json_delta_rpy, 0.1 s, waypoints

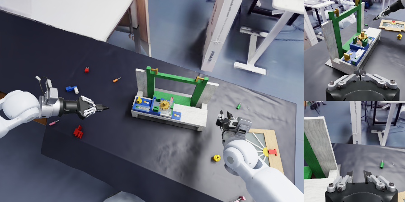R 611 -252 117, 78 5 -62, 6 -100 -1, 27. L 445 229 181, 46 -67 -58, -83 -56 0, 0. Camera 198 -45 898, 42 14 -90, 31 -95 0

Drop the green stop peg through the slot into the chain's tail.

{"right": {"position": {"x": 44.4, "y": -59.9, "z": -50.4}, "rotation": {"roll": -0.6, "pitch": 1.0, "yaw": -13.0}}, "left": {"position": {"x": -5.8, "y": 0.8, "z": -1.4}, "rotation": {"roll": -0.1, "pitch": 0.4, "yaw": 0.5}}}
